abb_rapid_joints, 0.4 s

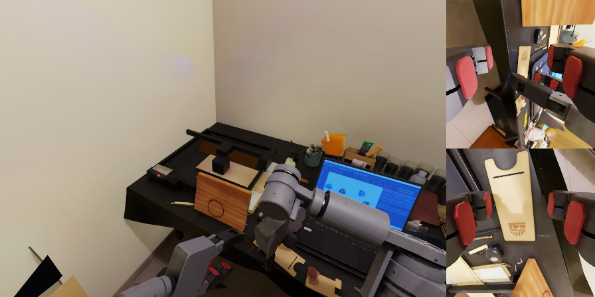R joints 154 -101 22 61 43 -102 26, 565 -201 40, 15 -13 -98, -58 79 -19, 106. L joints -74 -97 153 -117 29 60 -105, 540 -26 96, 61 -55 -57, 43 -38 82, 106. Torso joints 582. Base. Camera 130 1 802, 83 0 -56, 0 -100 -1
T_ROB_R: MoveAbsJ [154.4,-101.4,21.6,60.8,43.2,-101.8,25.6], vmax, fine, tool0;
T_ROB_R: g_MoveTo 106.0;
T_ROB_L: MoveAbsJ [-74.2,-96.6,152.7,-116.8,29.4,60.4,-105.0], vmax, fine, tool0;
T_ROB_L: g_MoveTo 106.0;
Set_torso [581.9];
Set_base [0.0,0.0,0.0];

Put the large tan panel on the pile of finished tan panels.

T_ROB_R: MoveAbsJ [155.6,-101.6,26.8,55.8,42.6,-101.8,31.6], vmax, fine, tool0;
